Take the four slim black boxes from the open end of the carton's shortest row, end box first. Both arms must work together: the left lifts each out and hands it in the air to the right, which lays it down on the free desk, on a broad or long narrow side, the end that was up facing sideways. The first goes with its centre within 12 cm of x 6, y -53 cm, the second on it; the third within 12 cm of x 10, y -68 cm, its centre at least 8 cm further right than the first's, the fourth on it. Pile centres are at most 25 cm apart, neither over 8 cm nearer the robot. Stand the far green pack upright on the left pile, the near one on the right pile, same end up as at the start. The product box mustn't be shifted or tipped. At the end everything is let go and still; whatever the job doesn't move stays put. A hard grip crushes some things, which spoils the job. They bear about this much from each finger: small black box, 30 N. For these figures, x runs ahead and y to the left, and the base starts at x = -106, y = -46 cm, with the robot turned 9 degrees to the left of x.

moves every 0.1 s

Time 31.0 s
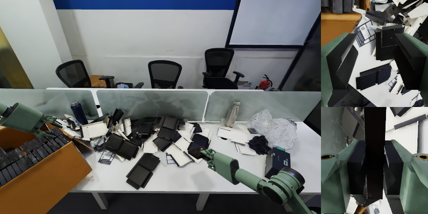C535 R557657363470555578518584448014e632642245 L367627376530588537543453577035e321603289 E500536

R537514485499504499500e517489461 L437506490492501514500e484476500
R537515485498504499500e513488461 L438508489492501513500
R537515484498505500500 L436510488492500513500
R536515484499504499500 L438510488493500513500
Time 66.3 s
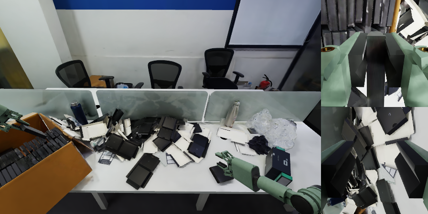C535 R570657359468553579518585450039e629639226 L335621378530588538543453577014e315594287 E500536

R460479508501496500500e461517521 L565501505508500487500
R461479508501497501505 L564502505507500488500
R461479509502497501505 L565502505507500488500
R460479509502496501500 L565503505507500488500
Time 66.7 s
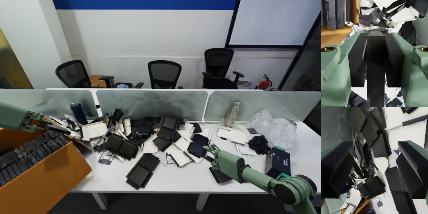C535 R554649362464551578520586453042e614645236 L363621380545576547532437571014e325610285 E500536

R460479508501496501500 L565505506507499488500e537541497
R461479508501496500500e461506525 L564507506507499488500e541541495
R461479508501496500500e462503525 L564507505507499488500
R460479508501497501500 L565509505507499489500
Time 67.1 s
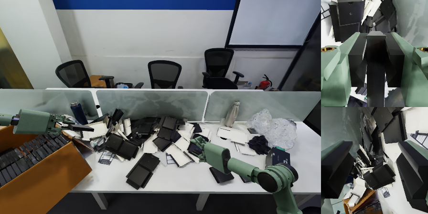C535 R537640366459550576522587456042e599647247 L391624383556561555519425564014e342627282 E500536

R460479509501496501500 L565510505507500489500
R461479508501496501500 L564512505506500489500
R460478508502496501500 L564513505506499489500
R460479508501496501500e484496536 L565513505506499489500
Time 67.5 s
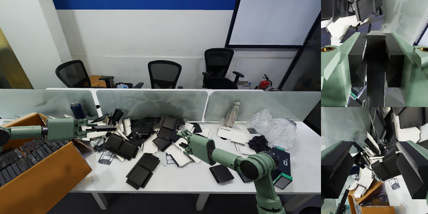C535 R520632369454548574523588458042e587646258 L418629385564546561505417556014e364640275 E500536

R461479508501496500500e487494540 L564513505506499489500
R467483507502497499500 L563513505506500489500
R469488505501498500500 L564513505506499489500
R474495504e497496520 L563512505505499490500
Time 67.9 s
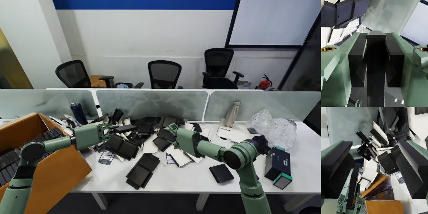C535 R506626372451547573525588460042e581644269 L445634387570529566492412548014e387647265 E500536

R477501502e505497519 L563513504505500490500e530503478
R480504501 L562512505506499489500e519500480
R481504501 L562514504506499489500
R489502500e507498511 L551510503504500491500
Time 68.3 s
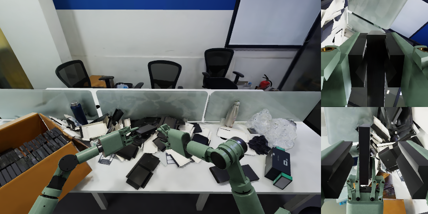C535 R498628372451548573525588460042e581643274 L471640389572513568478411540014e399647258 E500536

R497500499e515499516 L539507503503499493500
L520503502502499497500e493499501
L506500500e484500503
L499500500
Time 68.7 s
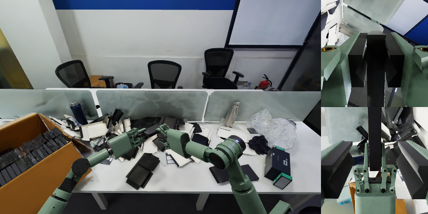C535 R498628372451547573525588460042e583643277 L479641390572508569474411538014e399647258 E500536

hold
hold
hold
R497504507500500500496
R493508515
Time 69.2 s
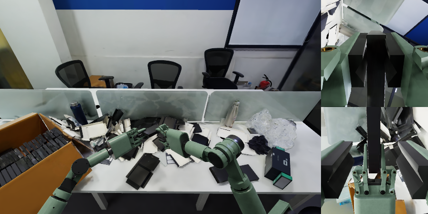C535 R497629374451548573525588460040e584643278 L479641390572508569474411538014e399647257 E500536

R492508516500500500488e508496516
R491508515500499500491e509496518
R492507515501499500487
R492507513500500500493
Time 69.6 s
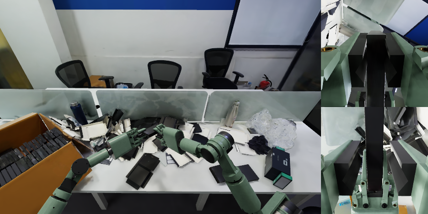C535 R493633381450547573526588460024e585642284 L479641390572508569474411538014e399647257 E500536

R495504507500500500489
R498501503500500500494e508497511
R499500501500500500492e510497512
R499500501
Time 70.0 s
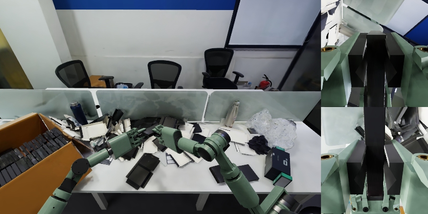C535 R492633382450547572525588460014e587641287 L478641390572508569474411538014e399647257 E500536

hold
hold
hold
R501500501500500500507
L499499499500500500522
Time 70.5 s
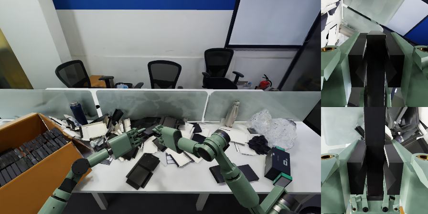C535 R492634382450547572525588460014e588641287 L478641390572508569474411538016e398647257 E500536

L499499498500500500522
R511500506 L492499492500500499517e475499497
R522500513 L485498486e464499492
R537504506500503500500 L480499484
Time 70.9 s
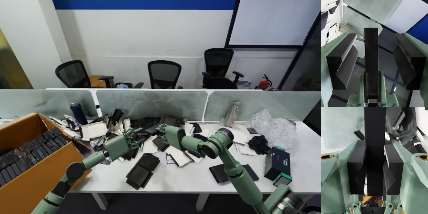C535 R498634384451547573525588460014e593641287 L474640386572507569473411538035e390647255 E500536

R546509495499505500500 L478497485
R554514486498506499500 L473494486
R560516482498506499500 L468491487e461494491
R561517481498506499500 L465488489e457492493
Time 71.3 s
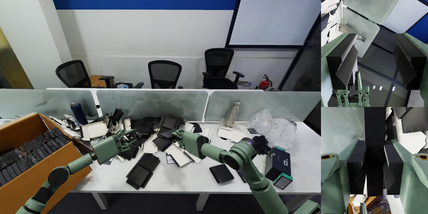C535 R521639379457549576522587456014e607644276 L463637380572507569473411538035e378645250 E500536

R563517481498507499500e536506455 L464488488
R562517481498507499500e534503451 L463487488
R561519479498506499500 L464488489
R562517480498506499500 L467488490
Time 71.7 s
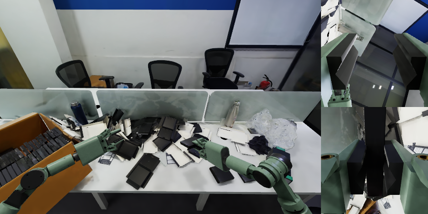C535 R547647370465552578519586452014e623645257 L448631376572507569473411538035e364642246 E500536

R561517481498507499500e535490452 L472490492
R561516481498507499500e531487448 L484495495
R562518479497507499500 L496499499
R562516480498506499500
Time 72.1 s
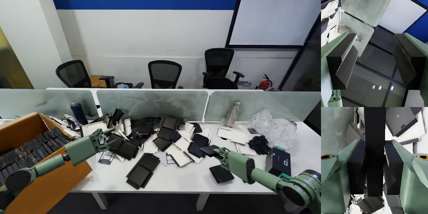C535 R573653362474554580514584448014e638638237 L442629375572508569473411538035e358639244 E500536

R561517479498506499500
R561516480498506498500e525472450
R562516479498506498500e519470450
R557519480498506500500
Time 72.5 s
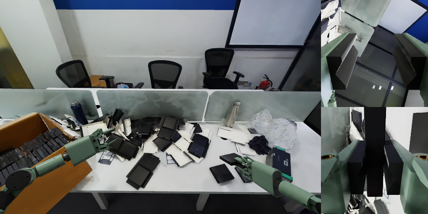C535 R599660354482556581510583445014e650626218 L442630374572508569473411538035e358639244 E500536

R554520483498506500500
R544521491499504499500
R531523497
R524524501
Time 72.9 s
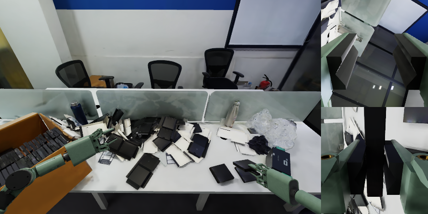C535 R617669351487557581508582444014e658616210 L442630374572508569473411538035e358639244 E500536

R523524503e509492502
R512513502e503497501
R502502501
hold
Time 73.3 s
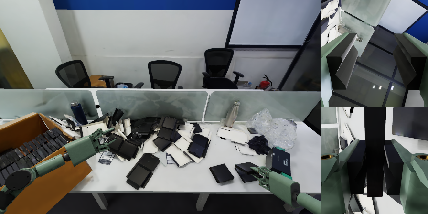C535 R621675351487557581509582443014e661614211 L442630374572508569473411538035e358639244 E500536

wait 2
R506506505
R512514510499499500500
R516519513
R516519515500499500500
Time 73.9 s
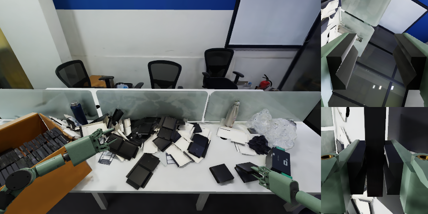C535 R626681355486558580509581443014e665613216 L442630374572508569473411538035e358639244 E500536

R512517512
R509514509
R504513504
R501512502500499500500
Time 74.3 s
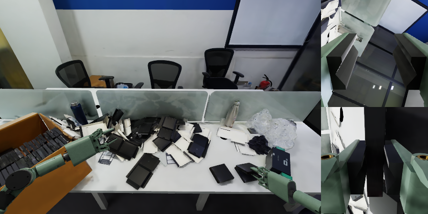C535 R629688358485558580509581443014e668613221 L442630374572508569473411538035e358639244 E500536

R500506501
hold
hold
hold
R500505499500500500514
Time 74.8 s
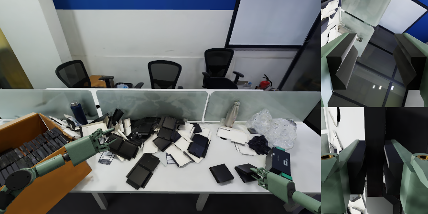C535 R629689358485558580510581443015e669613222 L442630374572508569473411538035e358639244 E500536

R500510497500500500508
R500512496500500500516
R501512497500500500510
R502509492500500500511
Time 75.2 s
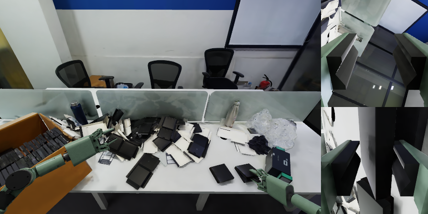C535 R630694357485558580510581443030e668613221 L442630374572508569473411538035e358639244 E500536

R503505486500500500506
R503501483
R503498481
R504483482500500500505
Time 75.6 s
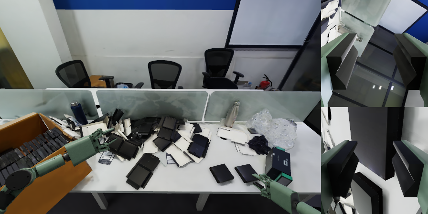C535 R630693350485558580509581443034e670609217 L442630374572508569473411538035e358639244 E500536

R505471484500500500505
R512463495495495494510
R519460504490491489508
R526459515487487485512
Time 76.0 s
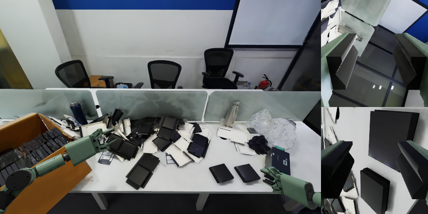C535 R636678349484567572523574436043e681594222 L442630374572508569473411538035e358639244 E500536

R530459522484484482509
R535464529483484480512e537438578
R537471531483484480508e518462569
R539481534484485482510
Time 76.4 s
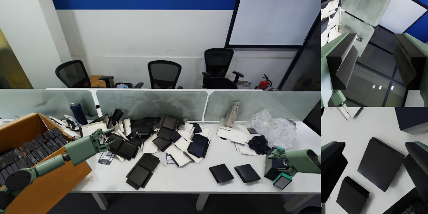C535 R651666359491587549558544431054e695575252 L442630374572508569473411538035e358639244 E500536

R543488537484486482506
R543493539484486483509
R542495542484485483506
R537496539488488487507
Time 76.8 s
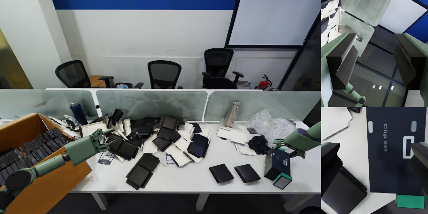C535 R671665374507596526580509441062e689585278 L441630374572508569473411538035e358639244 E500535

R531498535491491490505
R527503527495496494500
R522504523
R512502512
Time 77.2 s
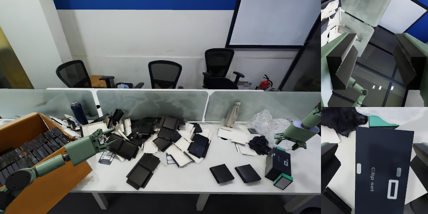C535 R682666384513597519584499445064e682589291 L442630374572508569473411538035e358639244 E500535

R502500503
hold
hold
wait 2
R507509506497499502500
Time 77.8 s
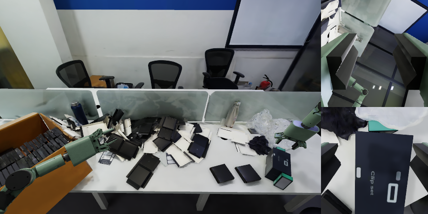C535 R683667385513597519584500446064e681589293 L442630374572508569473411538035e358639244 E500535

R515519513494499504500
R517523518492499505500
R516524519492499506500
R509525514495500504495
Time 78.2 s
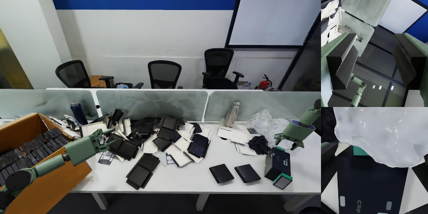C535 R690677391505600508585500448064e671591308 L441630374572508569473411538035e358639244 E500535

R502525507498500502495
R500525503500500501489
R500525501500500500493
R499514500500500500490
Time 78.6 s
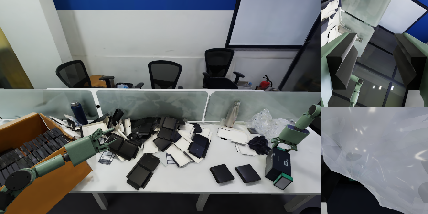C535 R690688392504600507585500448052e666593313 L442630374572508569473411538035e358639244 E500535

R499505500500500500494
R500501500500500500491
R500501500
hold
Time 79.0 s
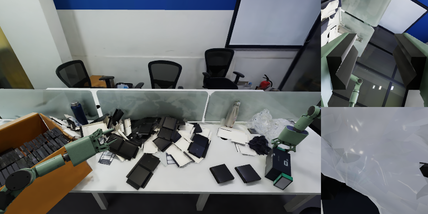C535 R690689392504600507585500448046e665593313 L442630374572508569473411538035e358639244 E500535

hold
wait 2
R500489502
R501478504
R496464507
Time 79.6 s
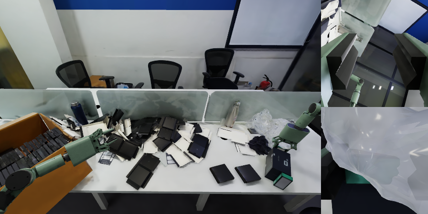C535 R690683393505600507585500448046e665591314 L442630374572508569473411538035e358639244 E500535

R491455509
R472463521
R454475530
R443481528500497500500
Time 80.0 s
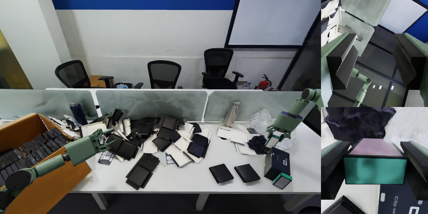C535 R676669403504600508585500448045e662588319 L441630374572508569473411538035e358639244 E500535

R440483522500495500500
R440492500500489500500e487518500
R439498482500483500500e497527485
R444504469499481500500
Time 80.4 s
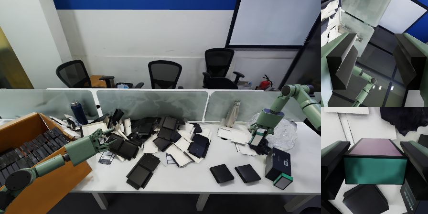C535 R650665402503600509594500465045e657594319 L442630374572508569473411538035e358639244 E500535

R444503467500481500500
R445503466500481500500
R446504466499480500500
R444504466499480500500
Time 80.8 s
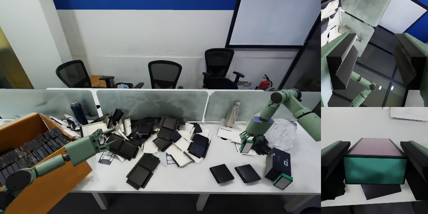C535 R627666388501600509600500493045e658602313 L442630374572508569473411538035e358639244 E500535

R444504467500481500500
R443504466500481500500e485520495
R444504466500481500500e481520498
R452506474500486500500
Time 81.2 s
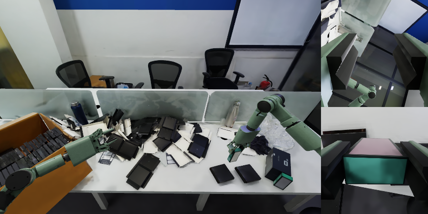C535 R603668374498600509598500521045e652609312 L442630374572508569473411538035e358639244 E500535

R460506482499492500500
R465507488499496500500
R469508491
R482504495
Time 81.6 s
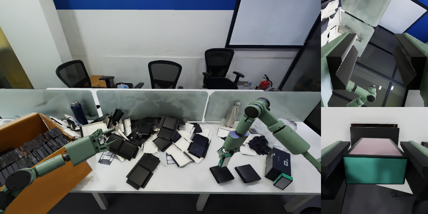C535 R589671369497600508596501526045e645613313 L442630374572508569473411538035e358639244 E500535

R495500499
hold
hold
R504509492
R508518485
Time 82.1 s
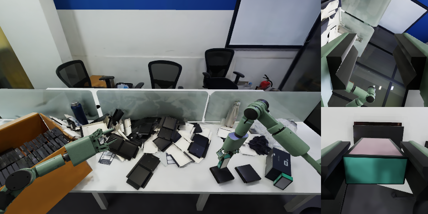C535 R589674367497600508596501526045e645614312 L442630374572508569473411538035e358639244 E500535

R509519486
R506515491
R503512495
R501511499
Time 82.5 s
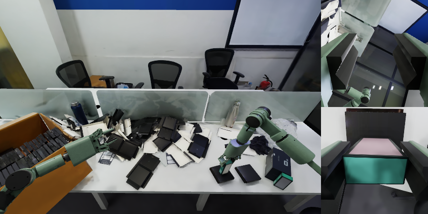C535 R591680363497600508597500526045e648617307 L442630374572508569473411538035e358639244 E500535

R500506499
hold
hold
hold
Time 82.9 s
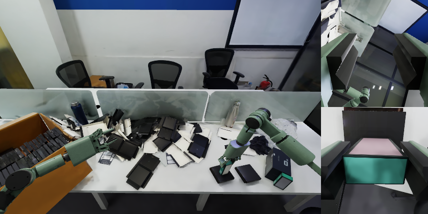C535 R592681363498600508597500526045e648617306 L442630374572508569473411538035e358639244 E500535

R500499500500500500523
R500498500500500500523
R500485500500500500521
R500472500500500500507
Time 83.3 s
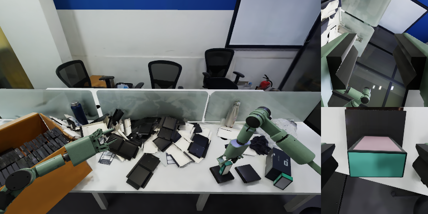C535 R591677363498600507596500526068e648616308 L442630374572508569473411538035e358639244 E500535

R502464501501501500500
R504459501501502500500
R523469496499510500500
R541481492498517500500
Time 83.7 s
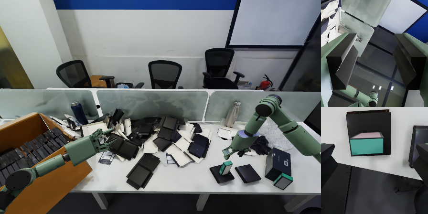C535 R598663362498600508599501516069e652611309 L442630374572508569473411538035e358639244 E500535

R554491489498521500500
R559497488498524500500
R562500486497525500500e530497467
R561500486497524500500e527496467
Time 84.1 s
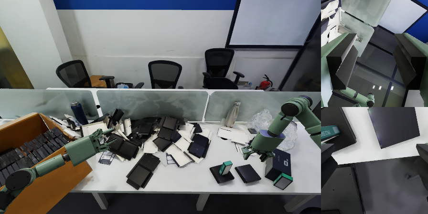C535 R622662357500600504598501480069e664609298 L442630374572508569473411538035e358639244 E500535

R562500486497525500500
R561499487497525500500
R557501488498521500500
R551502489499517500500
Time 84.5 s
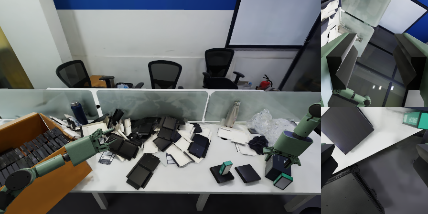C535 R647662352501600501586500449069e675604285 L442630374572508569473411538035e358639244 E500536

R544506490499511500500
R537509491499505500500
R531509493
R530509493
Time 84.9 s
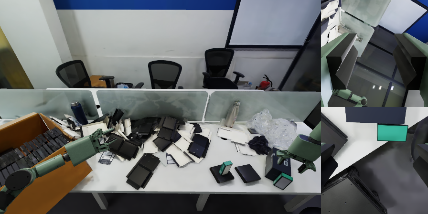C535 R662666348500600500582500443069e681600277 L442630374572508569473411538035e358639244 E500536

R516505496
R505501499e498503498
Re497504500
hold
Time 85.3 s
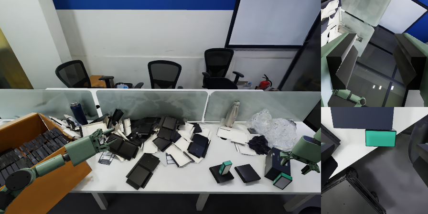C535 R665667348500600500582500442069e681600275 L442630374572508569473411538035e358639244 E500536

hold
hold
R501511498
R502522496500501500500
R503528495500502500496
